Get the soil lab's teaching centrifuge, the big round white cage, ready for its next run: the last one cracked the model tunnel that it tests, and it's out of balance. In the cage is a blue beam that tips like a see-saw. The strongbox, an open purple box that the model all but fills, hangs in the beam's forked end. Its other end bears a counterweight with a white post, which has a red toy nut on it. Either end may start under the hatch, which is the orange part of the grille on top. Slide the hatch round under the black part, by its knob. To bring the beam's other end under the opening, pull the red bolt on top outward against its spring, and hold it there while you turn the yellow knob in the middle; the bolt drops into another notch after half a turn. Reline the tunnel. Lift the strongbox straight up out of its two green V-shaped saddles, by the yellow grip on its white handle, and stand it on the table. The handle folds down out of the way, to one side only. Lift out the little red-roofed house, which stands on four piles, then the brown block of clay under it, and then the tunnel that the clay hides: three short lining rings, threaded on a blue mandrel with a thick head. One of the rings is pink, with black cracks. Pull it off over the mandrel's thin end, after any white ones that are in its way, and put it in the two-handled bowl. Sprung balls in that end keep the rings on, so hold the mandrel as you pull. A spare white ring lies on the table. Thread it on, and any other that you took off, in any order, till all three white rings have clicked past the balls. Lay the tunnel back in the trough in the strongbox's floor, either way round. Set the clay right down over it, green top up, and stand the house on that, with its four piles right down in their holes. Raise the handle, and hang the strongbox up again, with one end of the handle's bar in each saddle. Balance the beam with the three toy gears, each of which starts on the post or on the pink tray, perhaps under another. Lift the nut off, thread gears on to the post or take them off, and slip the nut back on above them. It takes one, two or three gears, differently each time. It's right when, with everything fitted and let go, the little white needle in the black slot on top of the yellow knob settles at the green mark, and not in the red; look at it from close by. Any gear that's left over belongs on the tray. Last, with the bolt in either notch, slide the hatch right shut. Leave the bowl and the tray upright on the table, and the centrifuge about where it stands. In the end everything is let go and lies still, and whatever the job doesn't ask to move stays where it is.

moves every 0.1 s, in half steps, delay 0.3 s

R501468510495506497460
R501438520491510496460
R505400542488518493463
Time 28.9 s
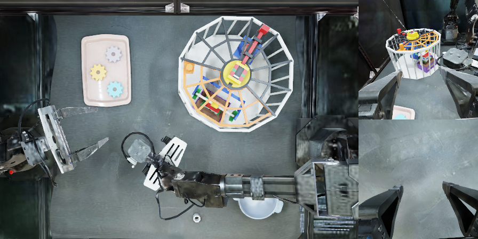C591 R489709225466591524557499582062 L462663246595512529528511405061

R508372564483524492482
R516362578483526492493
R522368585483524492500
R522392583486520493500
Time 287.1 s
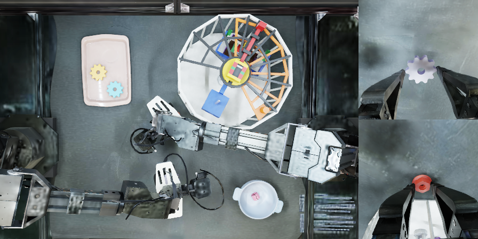C591 R502722250506600505437500578023 L498714201509600502520500402051

L501518510
L499516511502500501490
L496516509
L496514509
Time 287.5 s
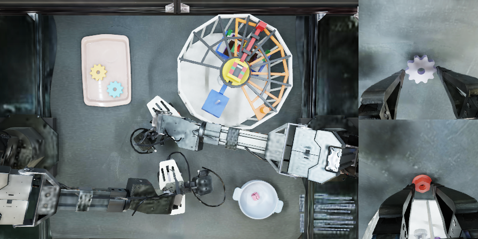C591 R502722250506600505437500578023 L500720202510599502520500402051

L496512509
L494512510
L496506509
L496500509
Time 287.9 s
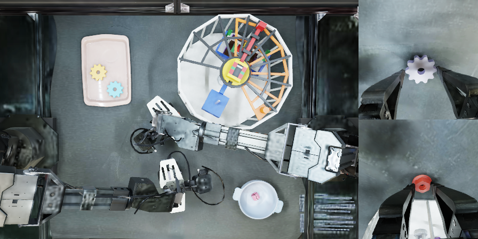C591 R502722250506600505437500578023 L500723202509600502520500402051

L498498509
L498496509
L498496509
L498496509
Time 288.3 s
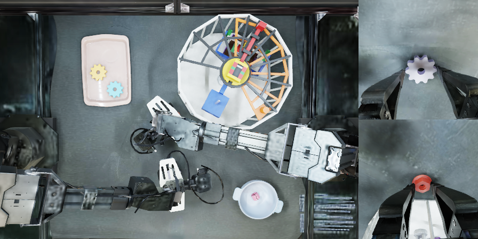C591 R502722250506600505437500578023 L499724202509600502520500402051

L498496507
L499494504
L500494500
L500494500
L500494500
L500494500
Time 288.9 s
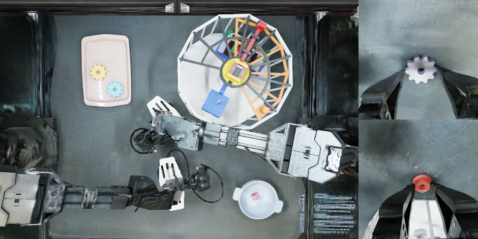C591 R502722250506600505437500578023 L499725203509600503520501402051

L502496499
L502496499
hold
hold
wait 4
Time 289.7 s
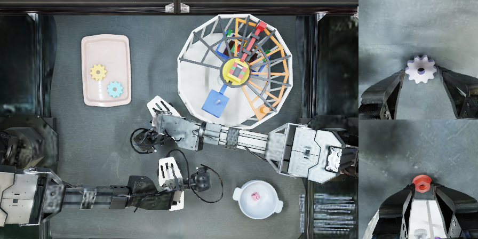C591 R502722250506600505437500578023 L499724203509600503520501402051

hold
hold
L502500499500500500514
L502500499500500500510
L500500500500500500507
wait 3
